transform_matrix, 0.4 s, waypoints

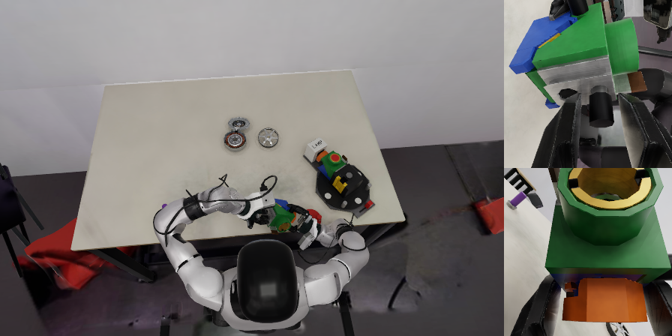R 255 -93 111, 40 86 31, 42 -48 77, 63. L 223 -25 170, -2 -61 -80, -98 -13 12, 28. Camera -100 35 1049, 49 -3 -87, -5 -100 0
right matrix: -0.813 0.419 0.404 0.255 0.180 -0.480 0.859 -0.093 0.554 0.771 0.315 0.111; gripper: 0.063
left matrix: 0.177 -0.984 -0.016 0.223 -0.785 -0.132 -0.606 -0.025 0.594 0.120 -0.796 0.170; gripper: 0.028

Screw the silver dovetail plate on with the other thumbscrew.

right matrix: -0.812 0.411 0.415 0.256 0.194 -0.481 0.855 -0.095 0.551 0.775 0.311 0.108; gripper: 0.049
left matrix: 0.176 -0.984 0.021 0.224 -0.614 -0.126 -0.779 -0.024 0.770 0.124 -0.626 0.168; gripper: 0.029
